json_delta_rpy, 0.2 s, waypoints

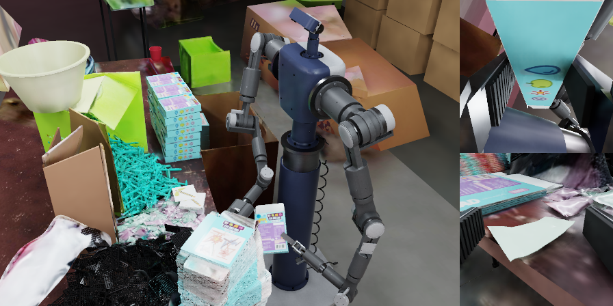R 451 198 11, 80 59 -13, 59 -81 0, 73. L 166 219 -73, 45 -86 23, 37 42 83, 35. Camera 869 1473 1329, -28 -78 -56, -94 34 0

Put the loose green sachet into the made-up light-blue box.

{"right": {"position": {"x": 1.1, "y": 0.9, "z": -2.8}, "rotation": {"roll": 0.3, "pitch": 0.4, "yaw": -0.3}, "grip": 0.93}, "left": {"position": {"x": 2.0, "y": 1.5, "z": -0.7}, "rotation": {"roll": -0.1, "pitch": 0.0, "yaw": 0.3}, "grip": 0.43}}
